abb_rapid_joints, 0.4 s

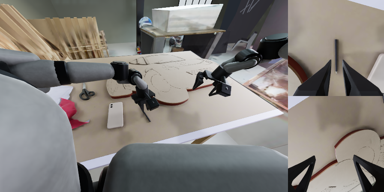R joints -75 74 -68 -100 -20 -59 -53, 418 -236 123, 5 24 -97, 24 94 25, 88. L joints -67 56 -73 -121 -6 -8 -77, 351 57 46, -24 -13 -96, -48 88 0, 26. Torso joints 706. Base. Camera 67 61 442, 69 1 -72, 2 -100 1
T_ROB_R: MoveAbsJ [-75.0,74.4,-68.1,-99.7,-19.6,-58.6,-53.2], vmax, fine, tool0;
T_ROB_R: g_MoveTo 88.5;
T_ROB_L: MoveAbsJ [-67.1,55.8,-73.4,-120.9,-5.6,-8.1,-77.0], vmax, fine, tool0;
T_ROB_L: g_MoveTo 25.5;
Set_torso [706.0];
Set_base [0.0,0.0,0.0];

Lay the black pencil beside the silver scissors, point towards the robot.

T_ROB_R: MoveAbsJ [-74.9,74.7,-67.6,-99.6,-19.6,-58.7,-53.1], vmax, fine, tool0;
T_ROB_R: g_MoveTo 90.0;
T_ROB_L: MoveAbsJ [-66.9,55.6,-73.4,-120.7,-5.8,-8.1,-76.7], vmax, fine, tool0;
T_ROB_L: g_MoveTo 26.2;
